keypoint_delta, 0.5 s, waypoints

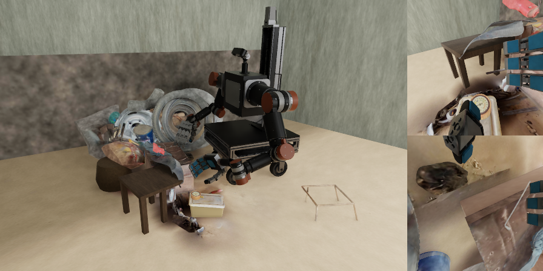R -148 838 2139, -20 98 8, 63 7 77, 128, tips -102 -39 148, -158 -192 133, -125 -205 133, -97 -224 130. L -13 811 1454, -71 45 -55, -67 -18 72, 73, tips -102 56 141, -118 146 144, -88 158 142, -59 170 138. Camera 1035, 0 34 94, 100 0 0

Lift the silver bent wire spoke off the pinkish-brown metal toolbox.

R498501506502500492499500505t500500500i500499500m500500500r500501500 L500500500497500503503501496t501500500i500499500m500500500r500500500
